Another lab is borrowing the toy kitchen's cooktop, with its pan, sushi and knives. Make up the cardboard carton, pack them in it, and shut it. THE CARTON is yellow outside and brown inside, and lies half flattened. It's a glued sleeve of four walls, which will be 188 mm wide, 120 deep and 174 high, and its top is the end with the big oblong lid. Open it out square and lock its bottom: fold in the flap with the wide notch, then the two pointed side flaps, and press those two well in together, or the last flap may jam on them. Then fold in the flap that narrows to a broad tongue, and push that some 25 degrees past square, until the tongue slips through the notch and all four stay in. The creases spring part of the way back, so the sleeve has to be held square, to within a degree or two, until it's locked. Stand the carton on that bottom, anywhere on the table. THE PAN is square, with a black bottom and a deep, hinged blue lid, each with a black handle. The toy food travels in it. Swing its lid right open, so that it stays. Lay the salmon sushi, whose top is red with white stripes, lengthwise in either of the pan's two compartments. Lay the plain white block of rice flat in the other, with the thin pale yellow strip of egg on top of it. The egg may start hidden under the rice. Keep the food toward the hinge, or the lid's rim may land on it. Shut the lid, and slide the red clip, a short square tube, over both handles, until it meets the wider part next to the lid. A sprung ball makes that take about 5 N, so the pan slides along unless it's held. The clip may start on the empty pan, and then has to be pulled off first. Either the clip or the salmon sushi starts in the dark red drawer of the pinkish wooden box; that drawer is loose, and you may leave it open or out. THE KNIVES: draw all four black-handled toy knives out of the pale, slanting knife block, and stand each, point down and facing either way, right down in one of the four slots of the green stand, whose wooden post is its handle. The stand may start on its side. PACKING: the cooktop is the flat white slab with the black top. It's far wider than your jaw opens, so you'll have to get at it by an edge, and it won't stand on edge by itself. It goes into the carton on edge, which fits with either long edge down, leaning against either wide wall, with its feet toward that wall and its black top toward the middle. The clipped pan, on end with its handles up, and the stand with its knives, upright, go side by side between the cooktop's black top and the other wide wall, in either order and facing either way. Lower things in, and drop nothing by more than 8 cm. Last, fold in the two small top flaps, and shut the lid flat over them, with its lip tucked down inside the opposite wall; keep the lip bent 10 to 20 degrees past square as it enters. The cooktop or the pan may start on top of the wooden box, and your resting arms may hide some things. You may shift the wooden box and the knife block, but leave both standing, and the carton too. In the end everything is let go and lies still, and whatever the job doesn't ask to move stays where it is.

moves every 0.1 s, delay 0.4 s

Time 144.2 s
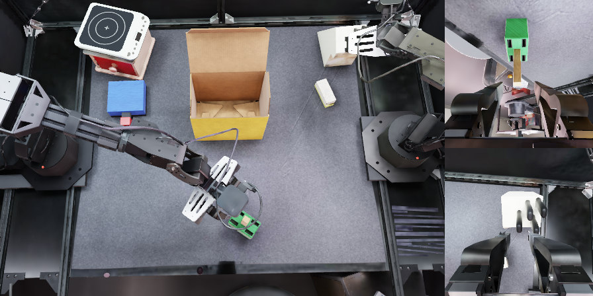C573 R583704383494582557400500490024 L506710275547583469557498582042

L505501493
L503501494499500501500
L502498495
L500496497
L499496496
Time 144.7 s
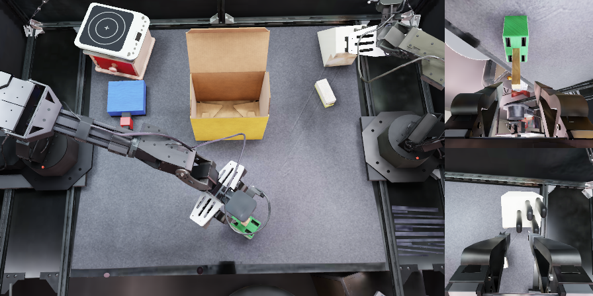C573 R584704383495582557400500491024 L509713274546584470557498582042

L499496497
L500496498
L499497498
L499497498
L499498497
L499497499
hold
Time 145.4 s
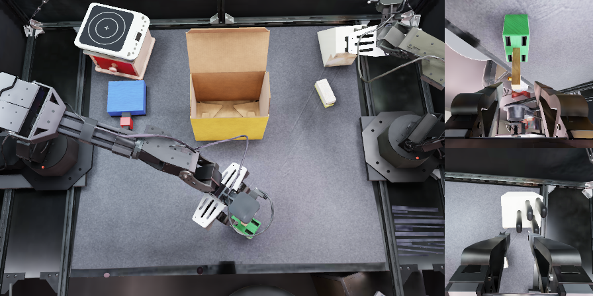C573 R584704383495582557400500491024 L510714273545584470557499582042

L500498500
L500498501
L500498500
hold
hold
L500498501
L500499500
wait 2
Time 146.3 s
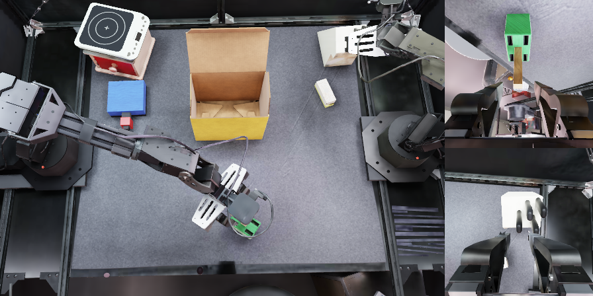C573 R584704383495582557400500491024 L510714272545584469557499582042

hold
L503506498
L504510496
L503512496
L504515495
L504515494
L505515495
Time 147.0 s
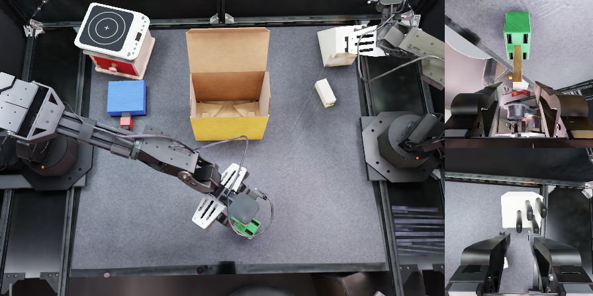C573 R584704383495582557400500491024 L510713272546583469557499582042

L505514495
L503511496
L503511496
L503510496
L503509497
